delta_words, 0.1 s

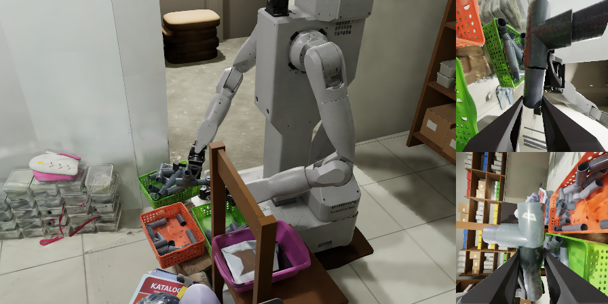R -163 1194 1505, -5 8 -100, -15 99 9, 38. L -94 1205 1512, -63 20 75, 1 -96 26, 30. Base. Camera 1411, 0 56 83, 100 0 0

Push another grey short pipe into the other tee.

R right 3 down 1 near 1 ccw 1 close 38 L left 6 down 1 away 2 tipaway 0 close 30 B500500500
